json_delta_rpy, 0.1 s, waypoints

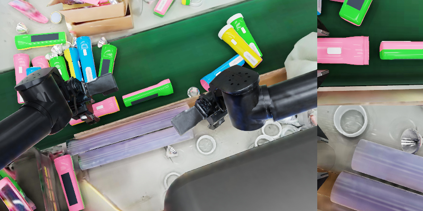R 317 -145 33, 0 0 -100, 97 25 0, 48. L 454 182 15, 0 -18 -98, -100 0 0, 54. Camera 137 71 916, 28 -10 -95, -32 -95 0

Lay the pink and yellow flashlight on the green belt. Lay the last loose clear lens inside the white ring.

{"right": {"position": {"x": 1.0, "y": 0.4, "z": 1.0}, "rotation": {"roll": 0.1, "pitch": -0.1, "yaw": -0.1}, "grip": 0.40}, "left": {"position": {"x": -10.6, "y": -6.5, "z": 34.1}, "rotation": {"roll": 0.2, "pitch": -0.4, "yaw": -0.4}, "grip": 0.52}}
